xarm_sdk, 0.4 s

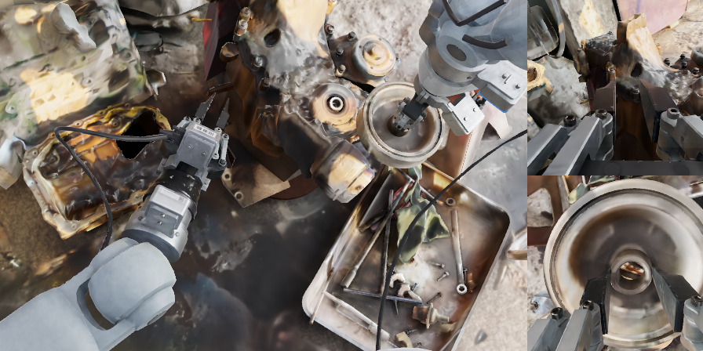R 451 -357 396, 14 3 -99, -49 87 -4, 36. L 525 -74 497, 79 -59 -18, -61 -74 -27, 20. Camera 104 6 1195, 38 -13 -92, -33 -94 0
right.set_servo_cartesian([450.9, -356.9, 396.1, -177.9, 7.8, -150.2])
right.set_gripper_position(301)
left.set_servo_cartesian([524.7, -73.8, 496.5, -123.9, -71.3, -94.2])
left.set_gripper_position(164)

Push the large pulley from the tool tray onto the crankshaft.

right.set_servo_cartesian([490.1, -321.5, 429.0, -177.8, 12.6, -146.6])
right.set_gripper_position(0)
left.set_servo_cartesian([524.7, -73.8, 496.5, -123.9, -71.4, -94.2])
